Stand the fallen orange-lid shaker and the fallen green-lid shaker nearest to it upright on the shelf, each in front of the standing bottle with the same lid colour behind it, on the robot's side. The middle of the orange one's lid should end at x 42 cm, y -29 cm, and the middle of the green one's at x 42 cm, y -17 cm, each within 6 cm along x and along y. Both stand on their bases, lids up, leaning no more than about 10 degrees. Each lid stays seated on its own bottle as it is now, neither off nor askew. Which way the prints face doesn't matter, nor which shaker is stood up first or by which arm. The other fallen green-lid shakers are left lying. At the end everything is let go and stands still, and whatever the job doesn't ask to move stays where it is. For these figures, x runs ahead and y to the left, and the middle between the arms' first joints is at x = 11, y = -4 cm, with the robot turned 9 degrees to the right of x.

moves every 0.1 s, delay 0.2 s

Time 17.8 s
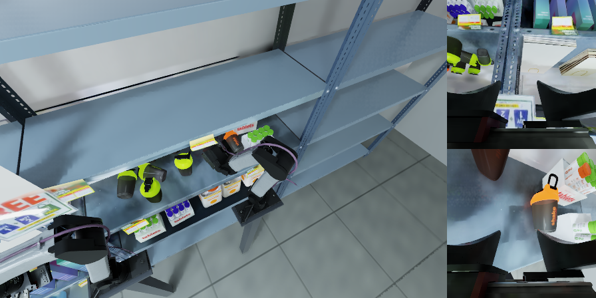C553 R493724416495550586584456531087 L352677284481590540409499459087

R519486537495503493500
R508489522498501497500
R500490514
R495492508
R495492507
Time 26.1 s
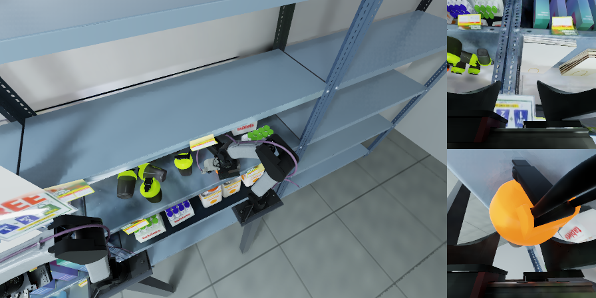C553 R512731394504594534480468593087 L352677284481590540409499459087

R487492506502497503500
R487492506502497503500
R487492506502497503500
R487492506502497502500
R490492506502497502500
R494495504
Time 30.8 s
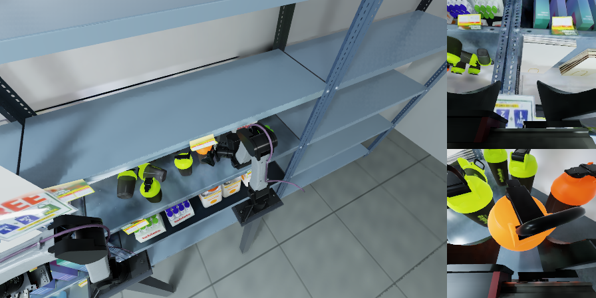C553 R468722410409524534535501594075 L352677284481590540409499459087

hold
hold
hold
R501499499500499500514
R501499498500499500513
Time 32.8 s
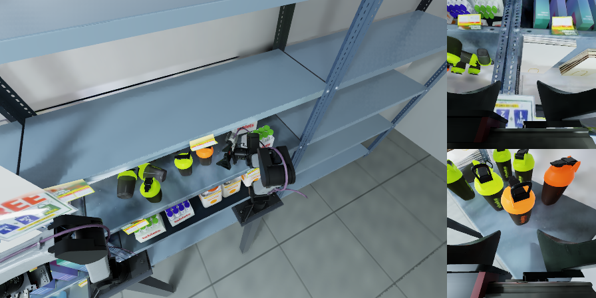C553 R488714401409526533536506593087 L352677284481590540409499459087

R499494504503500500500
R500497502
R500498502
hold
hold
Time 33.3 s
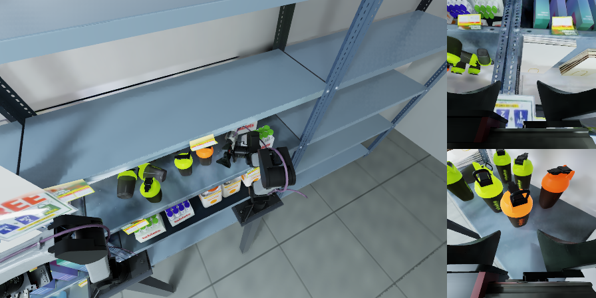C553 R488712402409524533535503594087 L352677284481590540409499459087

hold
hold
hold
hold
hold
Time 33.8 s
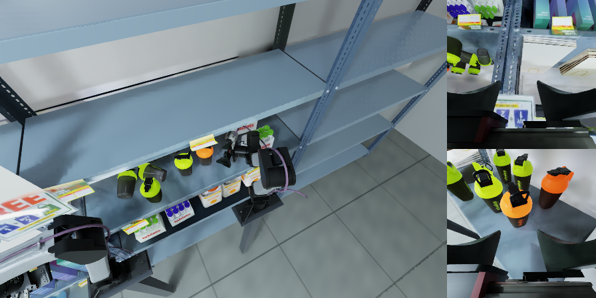C553 R488712402409524534535502594087 L352677284481590540409499459087

hold
hold
hold
hold
hold
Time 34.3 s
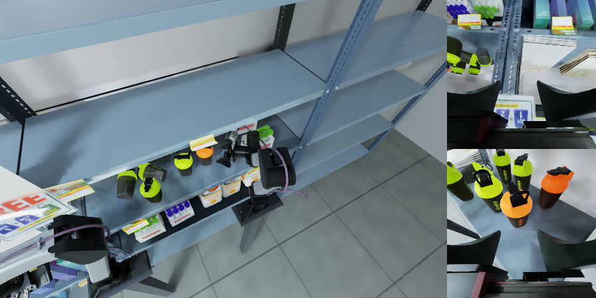C553 R488712402409524534535502594087 L352677284481590540409499459087

hold
hold
hold
hold
hold
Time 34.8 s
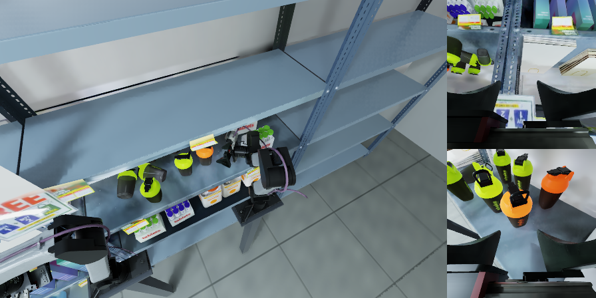C553 R488712402409524534535502594087 L352677284481590540409499459087

done
